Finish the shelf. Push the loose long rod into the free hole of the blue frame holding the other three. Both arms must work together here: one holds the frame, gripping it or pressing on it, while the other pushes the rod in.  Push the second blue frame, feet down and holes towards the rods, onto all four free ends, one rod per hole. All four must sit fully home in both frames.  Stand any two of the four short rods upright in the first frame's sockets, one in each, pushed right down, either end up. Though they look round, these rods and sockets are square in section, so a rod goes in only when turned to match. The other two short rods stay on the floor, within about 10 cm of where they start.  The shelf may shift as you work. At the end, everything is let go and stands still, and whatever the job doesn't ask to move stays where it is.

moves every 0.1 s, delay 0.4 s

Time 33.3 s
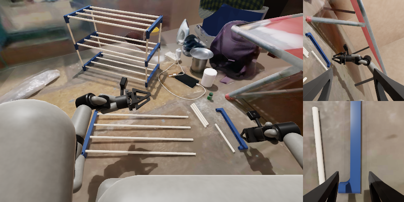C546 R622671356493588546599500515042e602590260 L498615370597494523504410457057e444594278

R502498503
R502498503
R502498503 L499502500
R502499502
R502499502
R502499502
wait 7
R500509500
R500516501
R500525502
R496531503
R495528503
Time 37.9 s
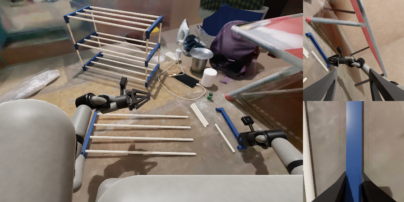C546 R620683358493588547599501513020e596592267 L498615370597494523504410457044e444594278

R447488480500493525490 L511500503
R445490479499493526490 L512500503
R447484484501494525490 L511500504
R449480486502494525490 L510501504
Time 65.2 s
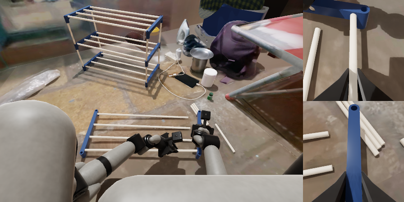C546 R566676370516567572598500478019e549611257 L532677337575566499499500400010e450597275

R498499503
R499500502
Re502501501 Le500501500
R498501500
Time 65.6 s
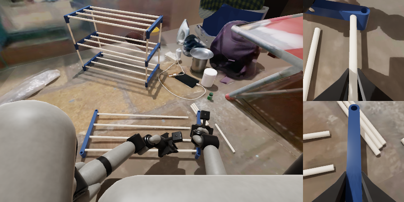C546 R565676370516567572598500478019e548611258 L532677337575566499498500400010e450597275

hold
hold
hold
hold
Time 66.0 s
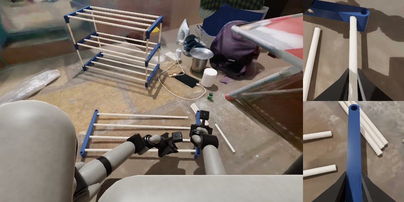C546 R565676370516567572598500478019e548611258 L532677337575566499499500400010e450597275

hold
hold
L500501500500500499540
L500501501500500499540
L500501500500500500533
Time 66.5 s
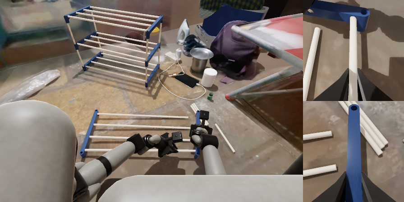C546 R564676370516567572598500478019e549611258 L532677337575567499499500400010e450597275

L500500501500500500512
hold
hold
hold
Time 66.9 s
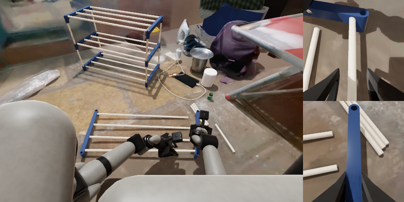C546 R564676370516567573598501478019e549611258 L532677337575566499498500400043e450597275

L496487501
L492473501
L478464503500496501500
L465462506499491503500
L446481510497483505500
L434499513496477506500
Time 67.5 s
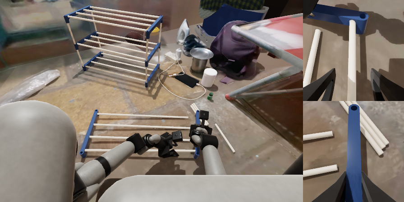C546 R564676370516567573598501478019e549611258 L532674337575566499499500400049e447596274

L426509515495473508500
L429511509494474507500
L434507510495475506500
L433505513496474507500
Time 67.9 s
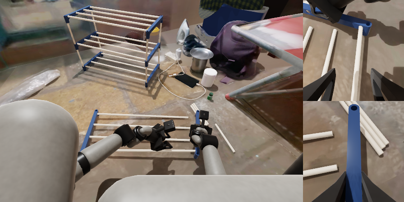C546 R564676370516567573598501478019e549611258 L518660341573567510515498401049e434590270

L432506512495474507500
L434506511495474506500
L433506511495474506500
L434505511495474506500
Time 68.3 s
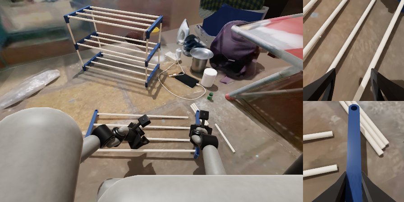C546 R564676370516567573598501478019e549611258 L490662347559575530551494414049e425585263

L434506512495474506500
L432507512495474506500
L434506512495474506500e508512501
L437505512496474505500e512514506
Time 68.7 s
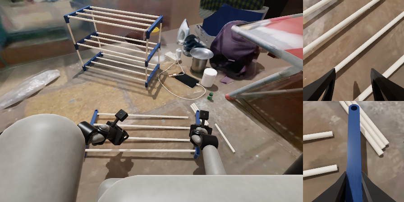C546 R564676370516567573598501478019e549611258 L463662353539581544579495439049e421583259

L443505512496476504500
L447505510496478504500
L463508511498484503500
L477510513500490502500
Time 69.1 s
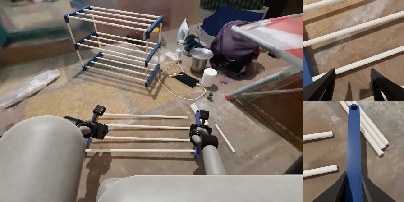C546 R564676370516567573598501478019e549611258 L435663358514586549596500471049e422585260

L492515507500496501500
L500514504
L504509502
L502503502
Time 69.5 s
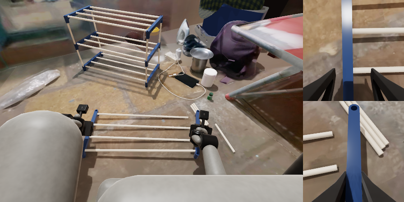C546 R564676370516567573598501478019e549611258 L416667361498589545600503498049e426588264

L500499504
L500499503
L500500503
L500500502
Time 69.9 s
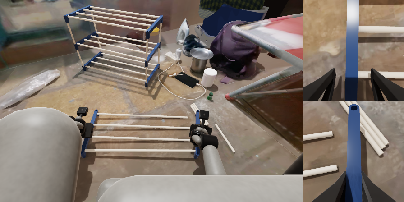C546 R564676370516567573598501478019e549611258 L415672361496590544600504501049e429589267

L500500502
L500500502
hold
L500500502
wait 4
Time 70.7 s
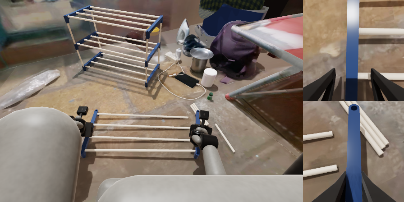C546 R564676370516567573598501478019e549611258 L415671361496589545600504501049e429589267

L500506503
L500511507
L500516511
L501518515500501500500
L501515514
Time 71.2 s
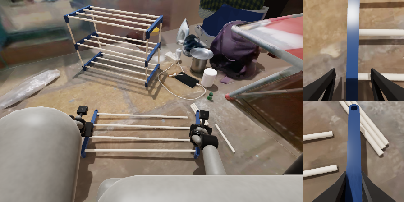C546 R564676370516567573598501478019e549611258 L415672362496589545600505500049e429589268

L503511513
L502507510501501500500
L502505506
L501503503
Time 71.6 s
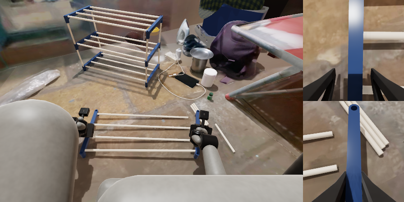C546 R564676370516567573598501478019e549611258 L414679365495590544600505500049e433588275

L501502501
hold
hold
hold
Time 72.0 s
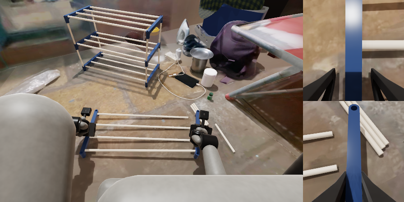C546 R564676370516567573598501478019e549611258 L414681368496589545600505499049e437588280

L500500501500500500460
L500500501500500500460
L500500501500500500464
L500501499500500500482
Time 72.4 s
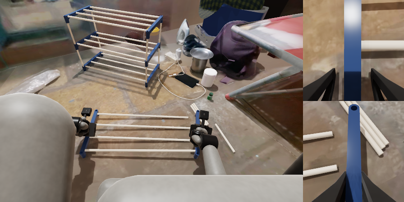C546 R564676370516567573598501478019e549611258 L414681368496589545600505499049e437588280

L500501499500500500482
L499502499500499500482
hold
hold
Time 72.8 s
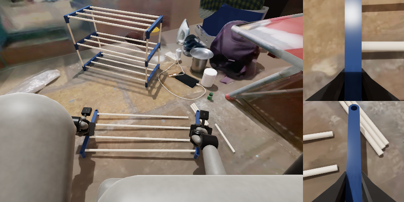C546 R564676370516567573598501478019e549611258 L415681369496589545600505499019e437588281

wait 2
L501501499500500499490
hold
L499500500499500497490
L500499501500500496490
L500501499500500495490
L500501499500500495490
L499500500500499495490
L500500499499499496490
hold
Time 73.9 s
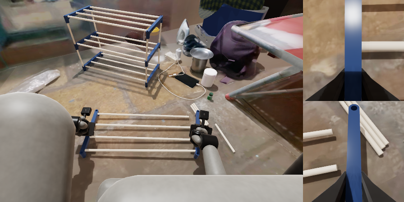C546 R564676370516567573598501478019e549611258 L415681369498589545600503498019e437587281

hold
hold
hold
hold
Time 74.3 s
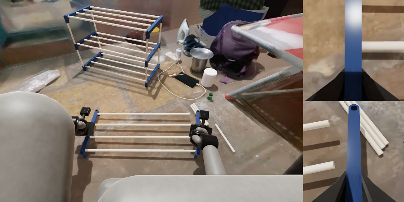C546 R564676370516567573598501478019e549611258 L415681368502589545600498498019e437587281

hold
hold
hold
hold
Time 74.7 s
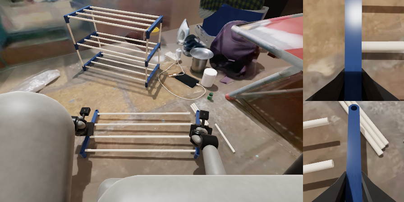C546 R564676370516567573598501478019e549611258 L415681368503589545600497498019e437587281

R500499500
R500498500500502500490
R500498500
hold
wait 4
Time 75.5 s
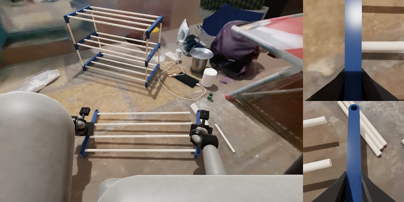C546 R565675370517567573597500477019e549611258 L415681368503589545600497499019e437586282

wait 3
R499501499
R498499500
R495499500500498500490
R493499501500496500490
R492501501500494500490
R491502501500493500490
R491501501500494500490e496501499 L501502500
R492501502500494500490e493501499
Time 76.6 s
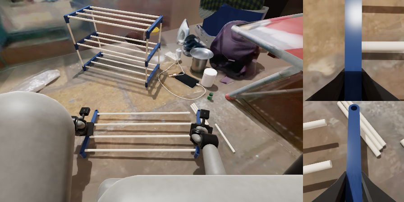C546 R564674370517567572597500477019e548611257 L415681368503589545600497499019e437586282

R494501501500496501490
R496501501500497501490 L502501501
R497501500 L502501501
R498501500 L502501501
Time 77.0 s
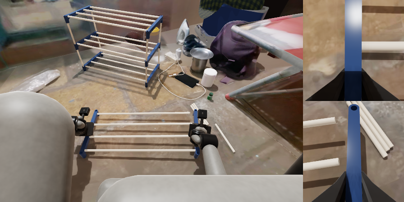C546 R562674371512567573599500484019e549611257 L414681368503589545600497499019e437586282

R498501500 L502501501
R498502500 L502501501
R498502500
R498502500
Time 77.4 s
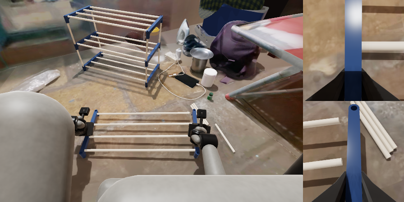C546 R561674371510567574599500486019e548611257 L414681368503590544600497499019e437586282

R498502500
R498501500
R498501501 L501502500
R498501501
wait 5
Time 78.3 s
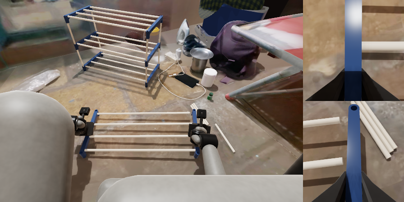C546 R561674371510567574599500487019e548611256 L415681368503590544600497499019e437586282

R498501501500498500490
R497502501
R496503501499497500490
R495502502500497500490
R495501502500497500490
R496501501500497500490
R497501501e495501500
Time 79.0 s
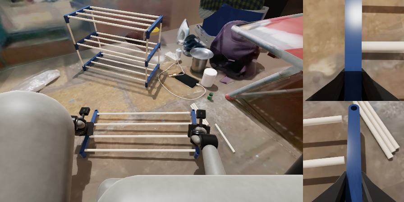C546 R560675371508567574599500489019e549611256 L415681368503590544600497499019e437586282

R496500502e494501501
R496500501
R497501500
R497501500
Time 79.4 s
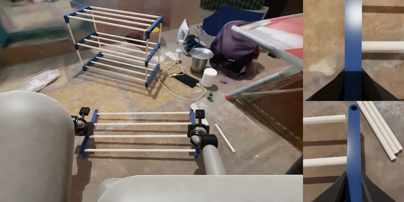C546 R559675371506567574600499493019e549611257 L415681368503590544600497499019e437586282

R497501500
R497501500
R497501500
R498501500
